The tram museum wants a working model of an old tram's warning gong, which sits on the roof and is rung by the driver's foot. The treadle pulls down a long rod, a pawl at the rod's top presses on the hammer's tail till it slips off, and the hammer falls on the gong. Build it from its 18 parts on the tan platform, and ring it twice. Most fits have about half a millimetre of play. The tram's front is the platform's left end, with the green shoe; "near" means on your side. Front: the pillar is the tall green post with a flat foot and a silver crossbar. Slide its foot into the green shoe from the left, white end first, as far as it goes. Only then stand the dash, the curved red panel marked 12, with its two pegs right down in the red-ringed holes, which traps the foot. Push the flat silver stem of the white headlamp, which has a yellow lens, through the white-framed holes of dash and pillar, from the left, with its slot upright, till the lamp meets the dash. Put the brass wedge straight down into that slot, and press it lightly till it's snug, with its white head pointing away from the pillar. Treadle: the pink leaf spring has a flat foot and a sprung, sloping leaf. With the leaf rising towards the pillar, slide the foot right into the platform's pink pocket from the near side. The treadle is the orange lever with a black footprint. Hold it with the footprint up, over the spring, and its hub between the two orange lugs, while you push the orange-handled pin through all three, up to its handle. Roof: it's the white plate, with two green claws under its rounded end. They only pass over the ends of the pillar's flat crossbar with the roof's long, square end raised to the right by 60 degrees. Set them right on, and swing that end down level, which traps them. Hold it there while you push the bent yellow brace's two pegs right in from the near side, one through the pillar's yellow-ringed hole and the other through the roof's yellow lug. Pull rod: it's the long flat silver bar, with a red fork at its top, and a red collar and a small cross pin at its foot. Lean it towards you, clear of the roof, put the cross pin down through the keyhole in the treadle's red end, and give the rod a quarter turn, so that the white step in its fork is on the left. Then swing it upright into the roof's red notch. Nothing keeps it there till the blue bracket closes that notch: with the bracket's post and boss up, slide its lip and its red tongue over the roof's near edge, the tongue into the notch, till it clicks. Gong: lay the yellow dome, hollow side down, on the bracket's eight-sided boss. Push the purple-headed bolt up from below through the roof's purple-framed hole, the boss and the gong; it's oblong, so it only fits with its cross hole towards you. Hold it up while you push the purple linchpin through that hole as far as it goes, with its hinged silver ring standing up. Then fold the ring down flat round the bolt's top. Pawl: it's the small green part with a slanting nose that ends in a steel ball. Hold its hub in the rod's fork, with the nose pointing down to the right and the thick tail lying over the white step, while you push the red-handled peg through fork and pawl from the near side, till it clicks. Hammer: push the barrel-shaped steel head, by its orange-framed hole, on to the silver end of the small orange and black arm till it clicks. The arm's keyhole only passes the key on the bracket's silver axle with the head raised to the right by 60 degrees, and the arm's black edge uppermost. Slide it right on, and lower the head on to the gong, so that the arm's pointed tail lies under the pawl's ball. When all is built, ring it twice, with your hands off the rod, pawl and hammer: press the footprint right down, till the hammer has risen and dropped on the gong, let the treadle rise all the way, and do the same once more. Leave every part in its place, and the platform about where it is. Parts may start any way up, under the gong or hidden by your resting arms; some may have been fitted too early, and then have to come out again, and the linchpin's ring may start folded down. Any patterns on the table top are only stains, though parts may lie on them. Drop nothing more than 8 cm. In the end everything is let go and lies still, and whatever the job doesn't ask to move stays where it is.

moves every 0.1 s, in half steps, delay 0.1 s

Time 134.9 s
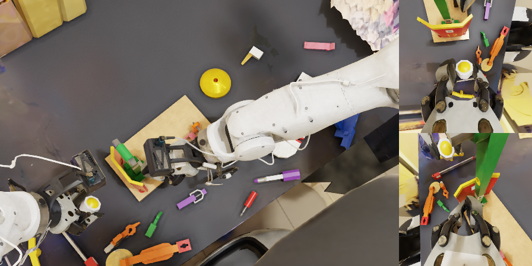C575 R470730285416545472474512596000e588655314 L448720271543588521561488422037e427607204

L494494501498466483490
L494494501496466485490
L496496499496466485490
L496496499496466485490
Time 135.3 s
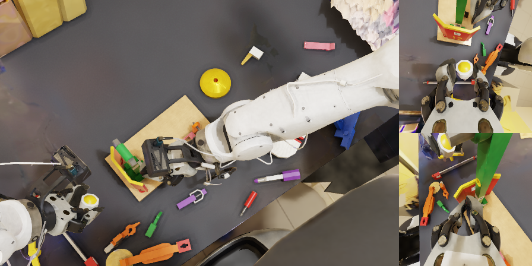C575 R470730286416546472474511596000e587654314 L448718273548582531577478440037e426608200

L497498498496466482490
L497498500498464483490
L496500499496464485490
L497500498496466482490
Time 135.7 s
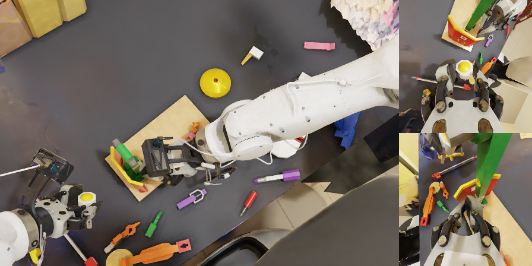C575 R470730286416546472474512596000e587654314 L448717273548577541586468459037e424608196

L497500500496466482490e486518465
L497504498495466484490e485520464
L502500501499466482490
L502502501499466482490
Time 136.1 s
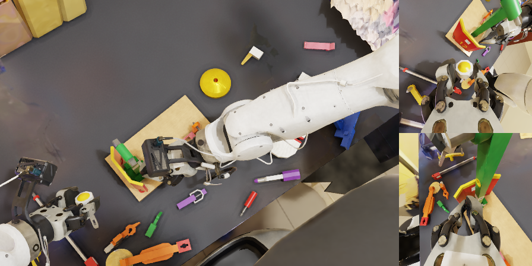C575 R470730286416546472474512596000e587654314 L447717274546572553588455485037e422611190

L502504501496466482490
L500506500496466482490
L502506501498466483490
L500506500496466482490
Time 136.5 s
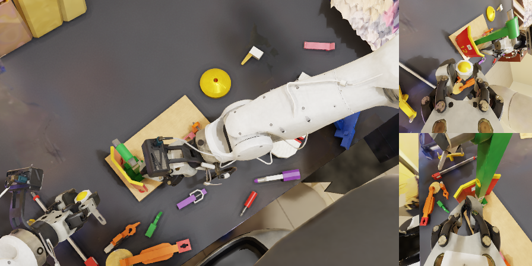C575 R470730286416546472474512596000e587654314 L446717275539567563582444508037e420614185

L502506501497466480490e492524471
L500508503498466483490e493526470
L503510500496466482490
L504508501497466480490
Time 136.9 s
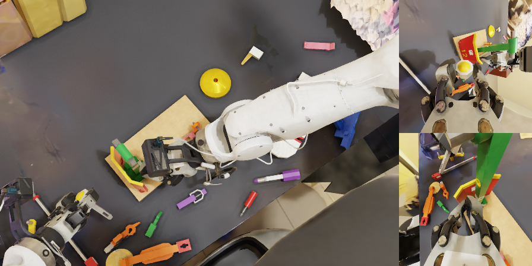C575 R470730286416546472474512596000e587654314 L445718276531564570570434529037e419618180

L502510501499466482490
L502512501498466483490
L503514500496466482490
L504514501496466482490
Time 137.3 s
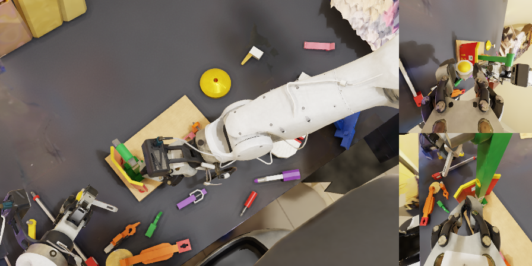C575 R470730286416546472474512596000e587654314 L445720277520562576551427546037e418621178

L503516500496466482490
L503516500499466482490e496530492
L503518500498466483490e498532493
L503520500496466482490
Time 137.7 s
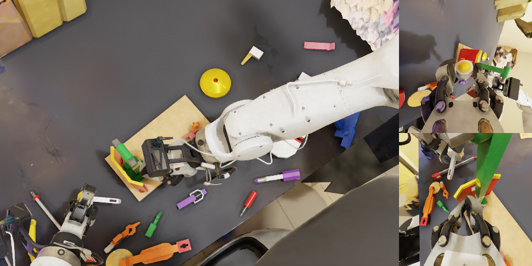C575 R470730286416546472474512596000e587654314 L444723277507561579527423557037e418626178

L504518501497468480490
L506520502497468480490
L506520502496466482490
L506520502498468483490
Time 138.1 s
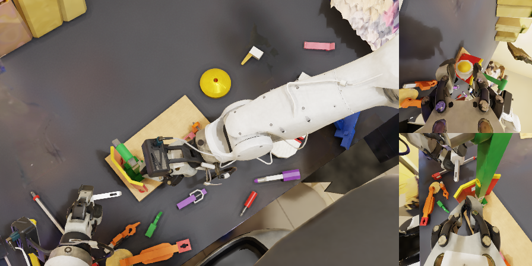C575 R470730286416546472474512596000e587654314 L443726278495563578501422563037e418631180

L508518503499468482490
L505520504496466482490
L508512503498482489490
L508510503499486492490e502524501
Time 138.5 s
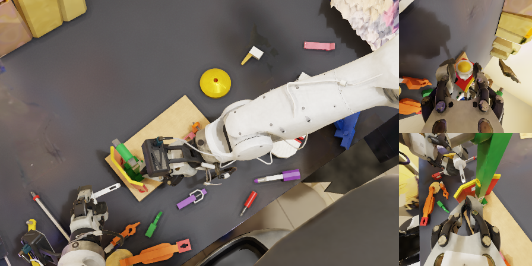C575 R470730286416546472474512596000e587654314 L443729278486565575479424561037e418635183

L500514500498476489490e502528504
L500512500498478489490
L503514502498480489490
L500514503498474486490
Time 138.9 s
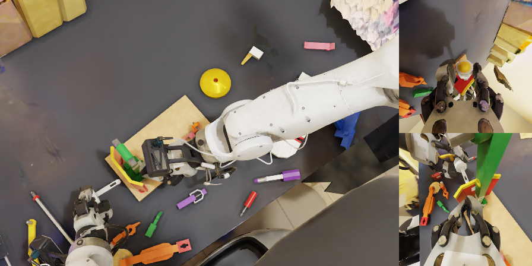C575 R470730286416546472474512596000e587654314 L443731278479567571463427558037e419639184

L503512502498480489490
L503506502501492496490
L502504501
hold
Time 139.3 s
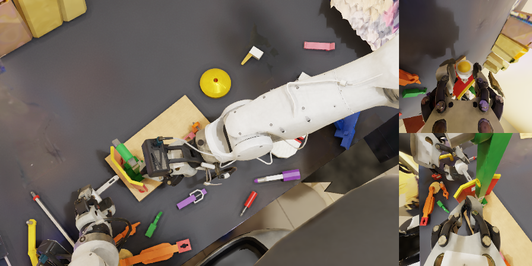C575 R470730286416546472474512596000e587654314 L443733279476568569455429554037e419641186

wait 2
R495500496 L504502505
R490500493 L507502508
R490500493 L506500505
R492502494
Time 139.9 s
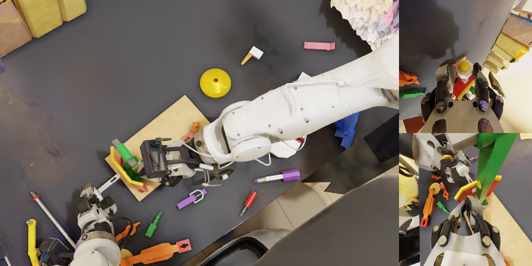C575 R469730285416545472474511596000e586654314 L444733280476568569455429554037e419641187

R490502493
R493502492
R496502495
hold
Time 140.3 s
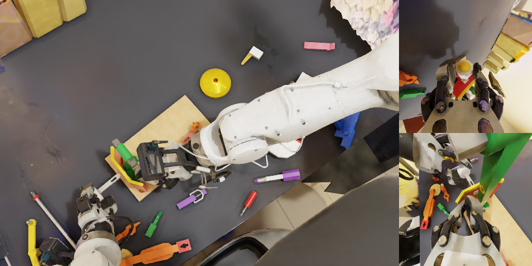C575 R468730284416546472474511596000e585655314 L444733280476568569455429554037e419641188

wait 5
L506500505
L508500509500502500490
L508500509
L506500509
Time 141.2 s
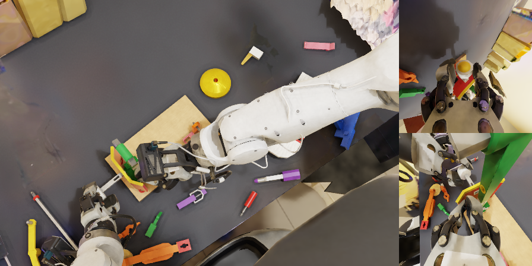C575 R467730284416546472474512596000e585655314 L446733281477568570455429554037e420642189

L508500509
L507500508
L507502508
L508502509
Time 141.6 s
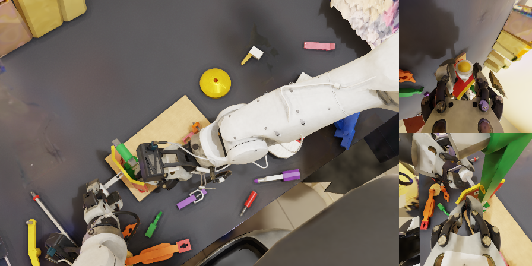C575 R467730284416546472474512596000e585655314 L447733282477568570455429554037e420642191

L507500508
L507500508
L508500509
L507500508
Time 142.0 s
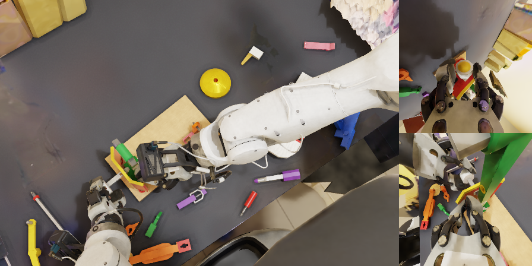C575 R467730284416546472474512596000e585655314 L449733283477568569455429554037e421643192

L507500508
L508502509
L507500508
L507500508
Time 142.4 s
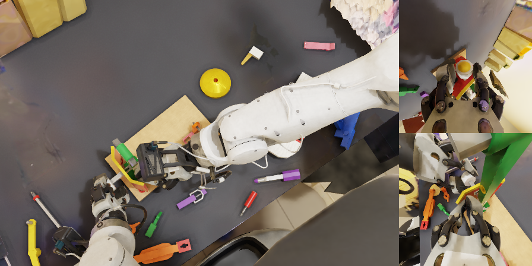C575 R467730284416546472474512596000e585655314 L451733285477568570455429554037e421644195

L508500509
L507500508
L503500502
hold
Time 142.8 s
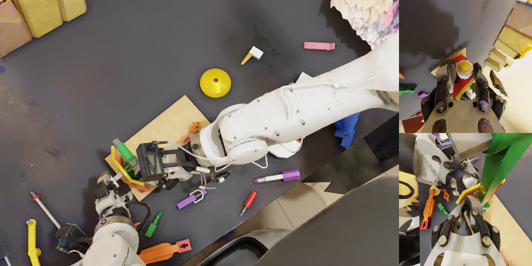C575 R467730284416546472474512596000e585655314 L452733286477568569455429554037e422644196

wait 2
L500500500500500500514
L500500500500500500512
L500500500500500500510
hold
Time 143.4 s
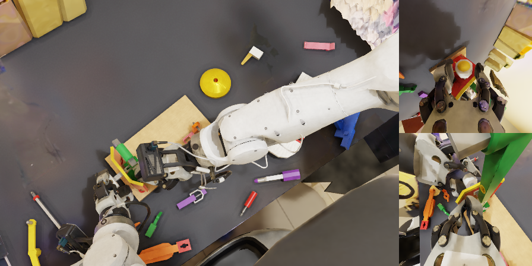C575 R467730284416546472474512596000e585655314 L452733286477568569455429554047e422644196

hold
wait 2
L504488488
L509474474
L510468467
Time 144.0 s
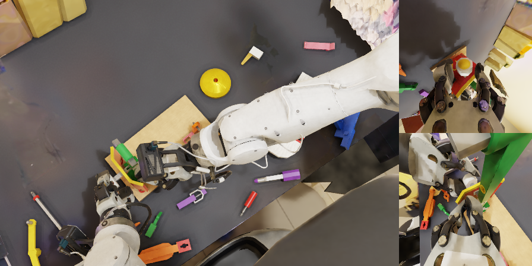C575 R467730284416546472474512596000e585655314 L453731284477568569455429554047e421643194

L508468466
L503480480
L500494493
L473500482499500502460
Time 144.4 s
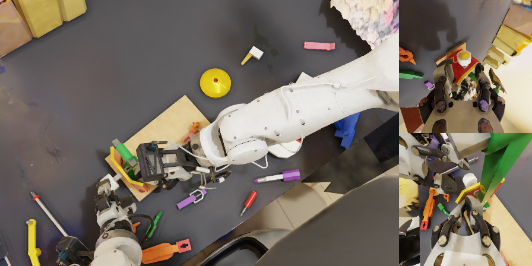C575 R467730284416546472474512596000e585655314 L454726280477568570455429554047e420640189

L452502471500500500460
L456502475500498500465
L464508488499500502484
L467514498e499506474
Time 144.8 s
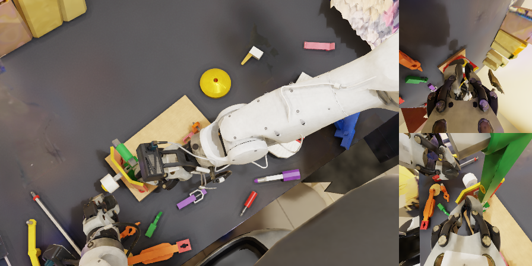C575 R467730284416546472474512596000e585655314 L448727276478568570455429555000e419639184

L462514497e500508477
L476516502
L486516509
L489514512
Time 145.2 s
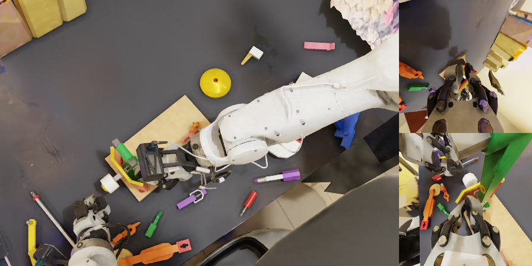C575 R467730284416546472474512596000e585655314 L443730277477568569456429555000e419640182

L490512510
L490512510
L493512510
L491510508
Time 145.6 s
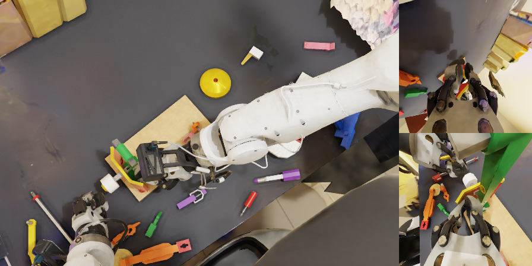C575 R467730284416546472474512596000e585655314 L441732279477568569456429555000e419641184

L492508507
L495506504
hold
hold
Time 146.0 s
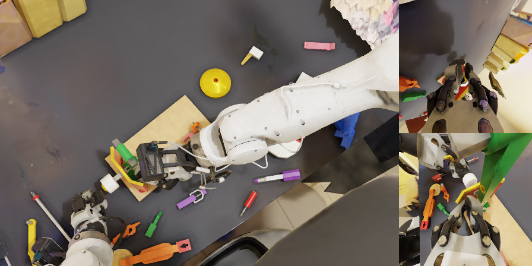C575 R467730284416546472474512596000e585655314 L441733280477568569456429555000e419642185

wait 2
L505500504
L510500507
L505500506
L505500506
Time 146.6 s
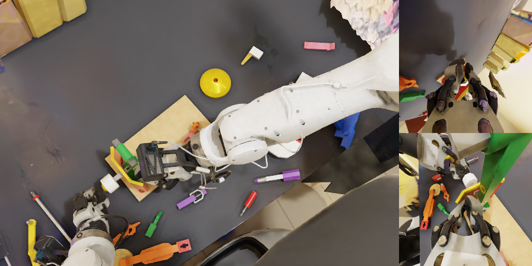C575 R467730284416546472474512596000e585655314 L442733281477568570456429555000e419642186

L507500508
L508500506
L508500506
L510500507
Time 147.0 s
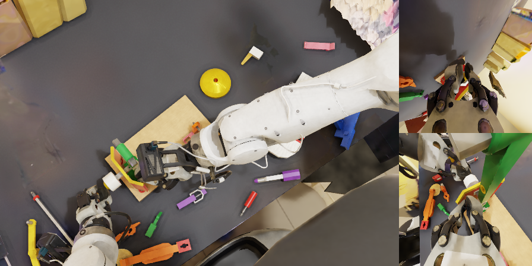C575 R467730284416546472474512596000e585655314 L443733282477568569456429555000e420643188

L507500508
L505500506
L507500508
L508500506
